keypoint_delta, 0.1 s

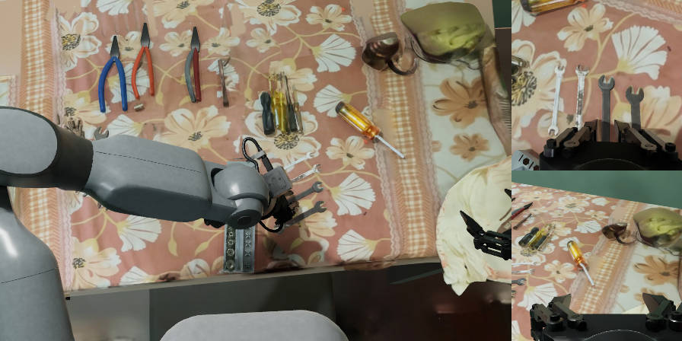R 394 984 200, -35 61 71, 90 1 43, 89. L 76 1154 242, 39 90 20, 47 0 -88, 23. Camera 1167, 0 97 25, 100 0 0

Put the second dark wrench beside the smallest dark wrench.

L498486499502500497497500505
